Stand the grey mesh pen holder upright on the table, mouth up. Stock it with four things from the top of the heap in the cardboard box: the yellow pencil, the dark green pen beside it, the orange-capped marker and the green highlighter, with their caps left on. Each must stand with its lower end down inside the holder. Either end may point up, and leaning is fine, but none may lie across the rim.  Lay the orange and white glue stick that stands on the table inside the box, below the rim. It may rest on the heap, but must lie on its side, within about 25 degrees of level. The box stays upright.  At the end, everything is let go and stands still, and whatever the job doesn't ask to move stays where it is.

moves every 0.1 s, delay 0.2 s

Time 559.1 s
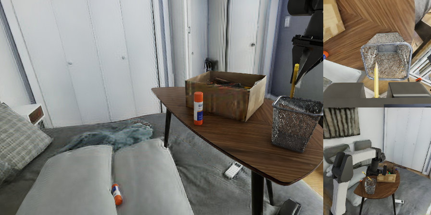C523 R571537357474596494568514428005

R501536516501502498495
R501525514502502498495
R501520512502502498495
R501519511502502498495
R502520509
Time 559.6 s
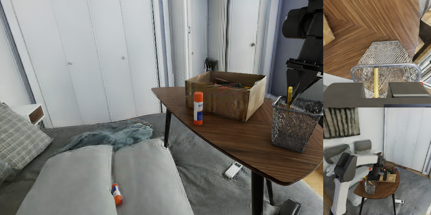C523 R571549359474596493567512427005

R502521507
R502519508500501497495
R502517508
R502517507
R503517506500501498495
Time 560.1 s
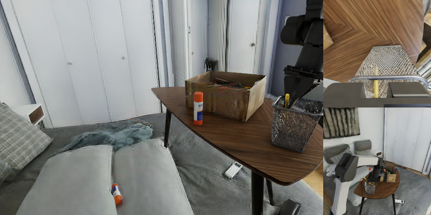C523 R572553360475596493566512426005

R503514505
R502512505
R502509505
R501508504
R501508504
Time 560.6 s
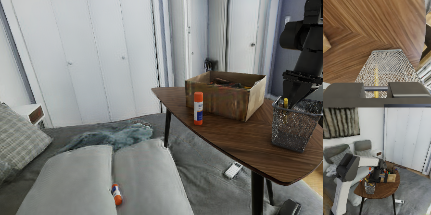C523 R572555361475596493566512426005

R501508503
R501507503
R501504502
R501502501
hold
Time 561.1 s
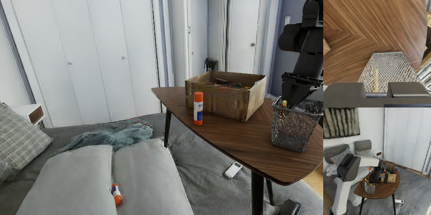C523 R572557362476597493566511426005

hold
hold
R500500499499500500514
R500500499499500500509
R500500499499500500508
R500499499500500500494
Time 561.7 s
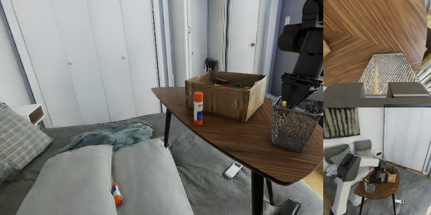C523 R572557362476597493566510426020

hold
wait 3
R499484499
R498470497
R497448498503498501500
R496432500506495501500
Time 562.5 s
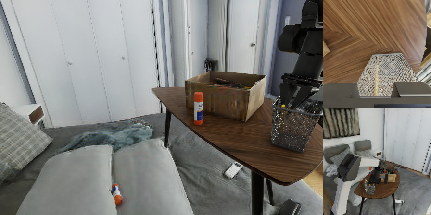C523 R572556361477597491566509425013

R497439503509488500507
R498452503511481499507
R499472502511476497505
R501486503510474495500
R501496508510473495500
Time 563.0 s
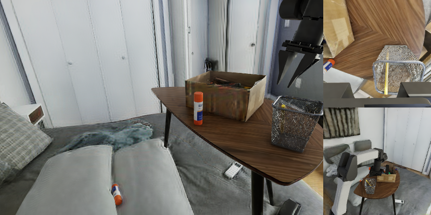C523 R571536366476597501574519435021

R502500512510472495500
R502500514511472495500
R501499515513472495500
R501499515513471495500
R500499516514471496500
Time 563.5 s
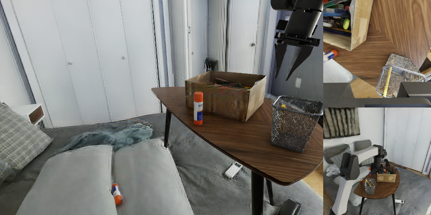C523 R571535370481598507592520466021

R499500519515471496500
R499500520515471496500
R498499523515471496500
R497499525516471497500
R498499524516471497500
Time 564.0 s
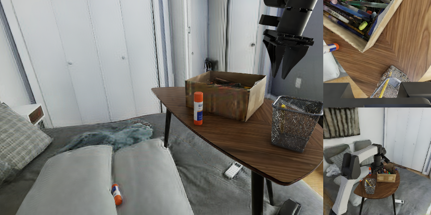C523 R572536374481597513598519496021

R498499523516471497500
R497499524516471497500
R496499525517471497500
R495499525517471497500
R495499525517471497500
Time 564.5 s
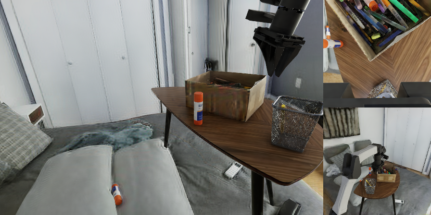C523 R572536381479595521594514530021

R495500524516471496500
R495500522515471496500
R494499522515470497500
R494500521515470497500
R493500521515470498500
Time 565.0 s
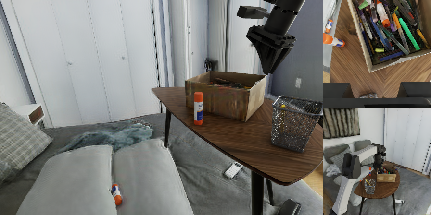C523 R572536388475592530581503559021

R493498521515470498500
R494494517512478499500
R493492517512479500500
R494493515512480500500
R494494515512480500500
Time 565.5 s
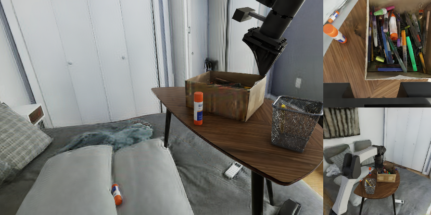C523 R571538393470590532560492580021

R495495514511481500500
R496491514511482500500
R496489516512482500500
R497491513511485500500
R497492510508489501500
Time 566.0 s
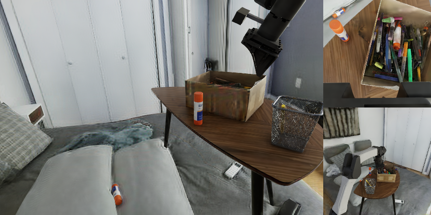C523 R570539397465588533542484589021

R497492506506493501500
R497489505505495502500
R497489505505496502500
R498490504504497502500
R498490504504498502500
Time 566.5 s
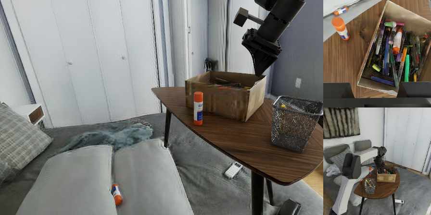C523 R570540398463587533535480592021

R499491502503499502500
R499492501
R500493500
R500495499
R500498499
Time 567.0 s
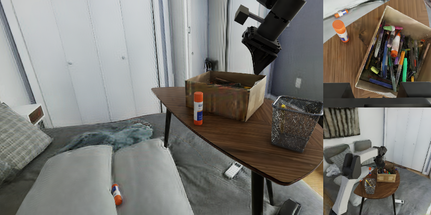C523 R569538400460585535534478592021

hold
R501502499
R501502499
R501502499
R501502499
R501502499
R500502499
R500502499
R500502499
R500502499
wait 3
R500507513500501495500
R501512526501501491500
R500522537501502488500
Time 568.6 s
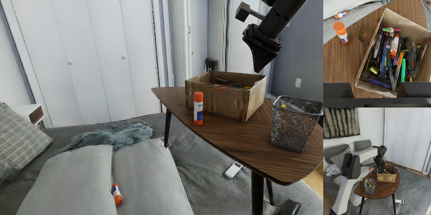C523 R570537400460585536534477591021

R500535538500502487500
R501539525497501487500
R499543518496500490500
R497540515497499493500
R497532512498499495500
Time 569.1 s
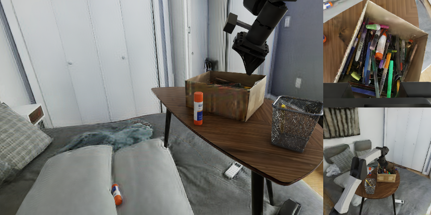C523 R570545414470587539534471590021

R496529512499499496500
R495527513
R494521511
R494520512
R493519512
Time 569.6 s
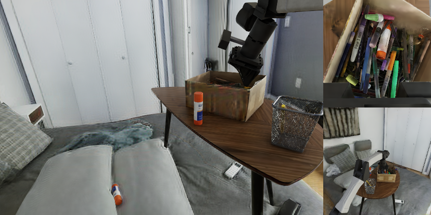C523 R570554416474589536533473590021

R493516511
R494518510
R494517510
R494517510
R494520509
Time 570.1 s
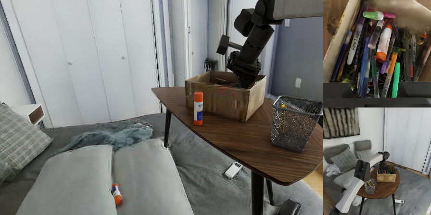C523 R569556418473589537534473590021

R494522508
R494523508
R494519508
R495517507
R495516505
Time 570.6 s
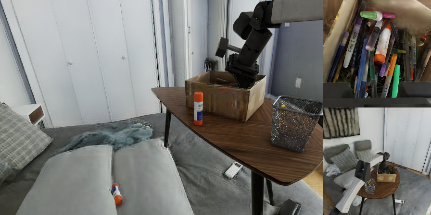C523 R569559419473589538534472590021

R495514504
R495512505
R496510504
R497506503
R499501502
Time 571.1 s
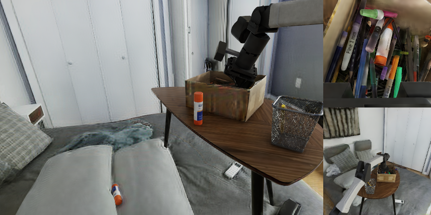C523 R568563420474589537532472590021

R499498501
R500498501
hold
hold
hold
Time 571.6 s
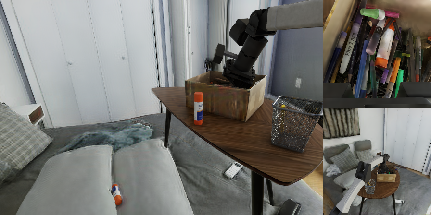C523 R567563420474589537532471590021

R500500498500500500479
R499501496500500500479
R499501495500500500491
R501501495499501500493
R499487498502502501493
R495474501506502503493
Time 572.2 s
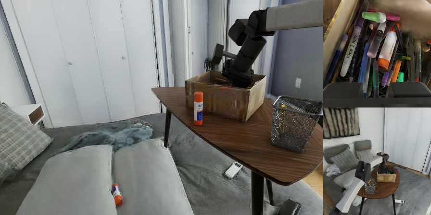C523 R566563421474588538531470590007

R494451500510502505493
R494429500514503507493
R498421491511510509493
R501424483506517511493
R504443473499522511493
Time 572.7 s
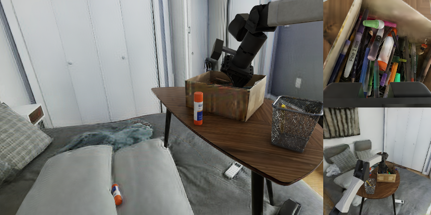C523 R564553420471585544533465588007

R507463465492525511493
R509477460487526510493
R510481458485526510493
R510481457484526509493
R510479457485526509493
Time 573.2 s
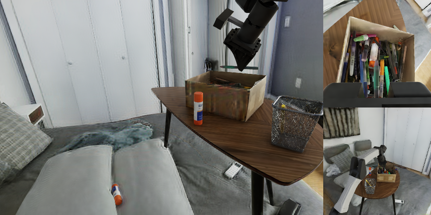C523 R565540413473583549559474577007

R509477458485526509493
R509478457485525509493
R509479457485525509493
R509481457485525509493
R509482458484525509493
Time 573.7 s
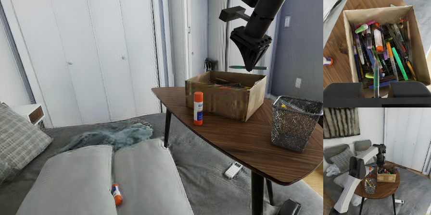C523 R566537402479589540580492560007

R509483457484525509493
R510486457483525509493
R510487457483526510493
R510486458483526510493
R508486459483526510493
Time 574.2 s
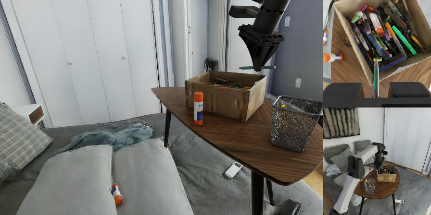C523 R568535389481594528594509533007

R507486460483525510493
R506486459483525510493
R506487458483525510493
R505486459483525510493
R504486460484525510493
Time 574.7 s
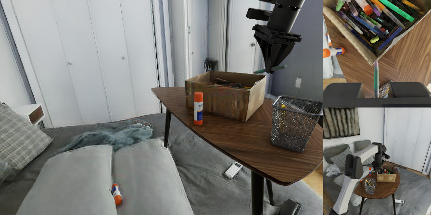C523 R571534378480597516598520502007

R504486462484525510493
R504487462484525510493
R503488463484525509493
R501488472488519507493
R500488474489517507493
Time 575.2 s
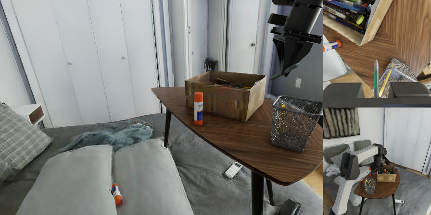C523 R573534367475597505593525474007

R500489476490516507493
R502491474489516506493
R502490480492513505493
R501490483494512505493
R501490482494511504493
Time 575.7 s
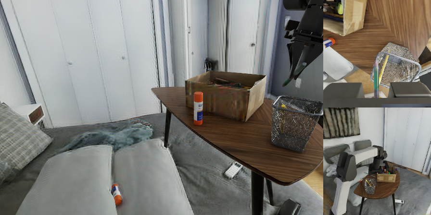C523 R573533361471596498586525455007

R502491482494511504493
R502490483494511504493
R502491483494511505493
R501491484494509504493
R501491487496507504493
